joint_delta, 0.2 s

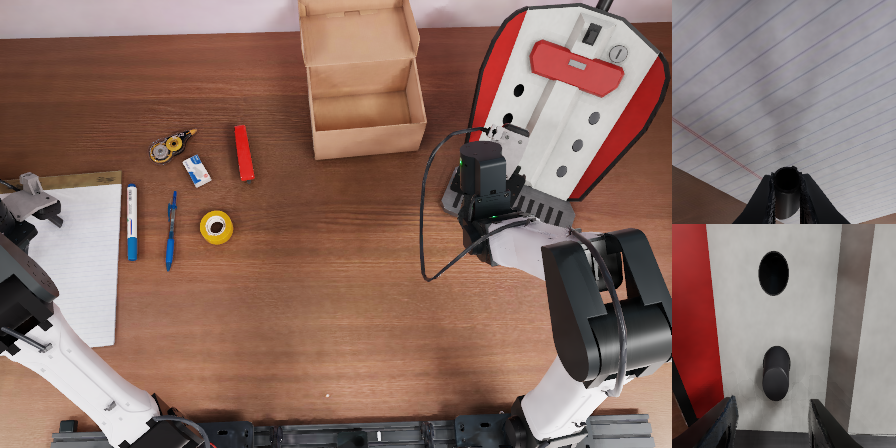R joints 10 106 44 23 29 21, 441 -251 64, 75 -35 -56, -42 -91 1, 35. L joints 38 134 108 -73 -14 68, 299 540 40, -26 10 -96, -50 -87 5, 12. Camera 18 25 913, 35 -1 -94, -3 -100 0

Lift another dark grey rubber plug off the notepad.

R506492484510512508501 L500481508499501500493
